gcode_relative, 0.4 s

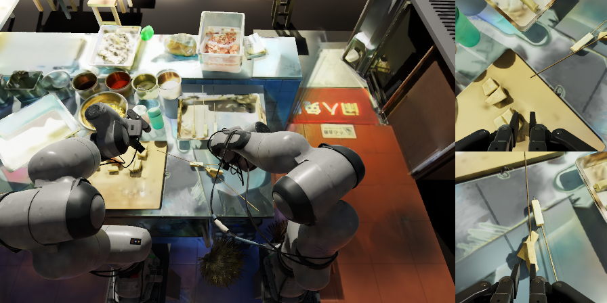R 407 -38 139, 10 41 -91, 96 -29 -2, 16. L 439 315 208, 19 -15 -97, -68 -73 -2, 17. Camera -184 -33 1255, 50 -2 -86, 0 -100 3

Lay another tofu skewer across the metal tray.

T1 G91 G1 X1.7 Y9.7 Z-19.3 A-0.4 B-0.1 C1.7 S17.2
T2 G91 G1 X-13.8 Y17.8 Z5.7 A-0.3 B-0.2 C-2.7 S17.0
